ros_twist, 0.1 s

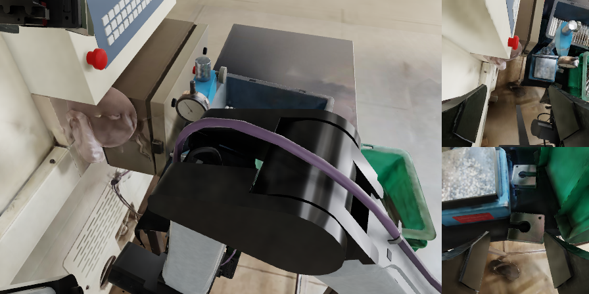R 239 62 42, 93 -20 -32, -24 -97 -9, 74. L 275 257 427, 82 -1 -58, 1 -100 2, 87. Camera -78 37 617, 68 3 -73, 8 -100 3

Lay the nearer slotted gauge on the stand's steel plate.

right_twist: {linear: {x: 0.008, y: -0.030, z: -0.006}, angular: {x: -0.03, y: 0.01, z: -0.06}}
right_gripper: {position: 0.075}
left_twist: {linear: {x: 0.000, y: 0.000, z: 0.000}, angular: {x: 0.00, y: 0.00, z: 0.00}}
left_gripper: {position: 0.087}
